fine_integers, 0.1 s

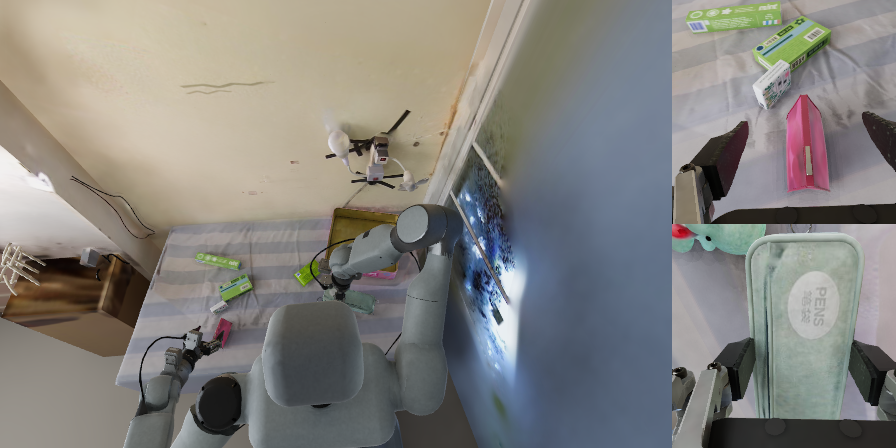R 361 -78 86, -1 -1 -100, 95 -32 0, 64. L 277 390 101, 74 -20 -65, -26 -97 -1, 82. Camera -108 -35 1357, 53 -3 -85, -8 -100 -1
36059,-7750,8611,25509,18295,-167,6434,27671,38993,10126,27335,-3675,12704,8244

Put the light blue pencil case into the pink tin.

36323,-7613,9313,25506,18288,-68,2370,27677,38990,10124,27352,-3660,12691,8172
